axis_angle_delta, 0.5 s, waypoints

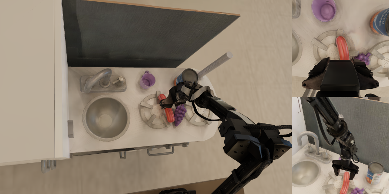R 307 -50 87, -1 0 -100, 20 -98 0, 46. Camera 149 250 765, 25 -30 -92, -7 -96 29

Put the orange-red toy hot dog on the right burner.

position: 0.1 -1.1 -2.4; rotation: 0.03 -0.12 0.99 4.3; gripper: 4.6
